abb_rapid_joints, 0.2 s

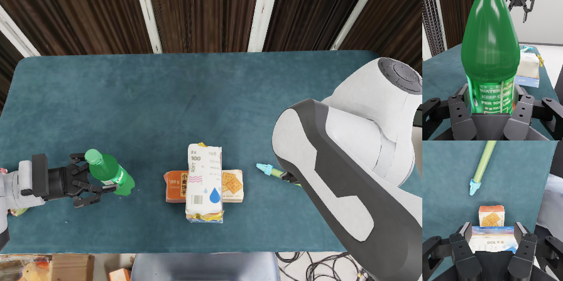R joints -3 -28 8 -156 23 127 33, 363 -176 235, 0 25 -97, -100 -2 0, 60. L joints 36 10 2 -151 -65 96 118, 353 247 162, 27 -93 -25, -96 -28 0, 58. Camera 128 -20 857, 42 2 -91, 1 -100 -2
T_ROB_R: MoveAbsJ [-3.4,-27.6,7.6,-156.4,23.3,127.5,32.8], vmax, fine, tool0;
T_ROB_R: g_MoveTo 60.2;
T_ROB_L: MoveAbsJ [35.8,9.8,2.1,-151.5,-65.1,96.5,117.8], vmax, fine, tool0;
T_ROB_L: g_MoveTo 57.7;

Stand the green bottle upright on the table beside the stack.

T_ROB_R: g_MoveTo 60.4;
T_ROB_L: MoveAbsJ [35.8,10.2,2.1,-151.4,-65.1,96.6,118.0], vmax, fine, tool0;
T_ROB_L: g_MoveTo 18.0;
